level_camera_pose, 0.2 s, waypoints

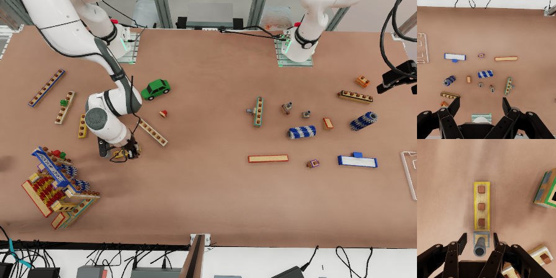R -346 908 257, 0 100 0, -29 0 96, 57. L 477 432 276, -2 100 7, -100 -2 1, 88. Camera 935, 0 95 32, 100 0 0
R413727314500600500471500596057 L619608319498600507400498501088

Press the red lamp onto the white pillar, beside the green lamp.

R413726315500600501470500596057
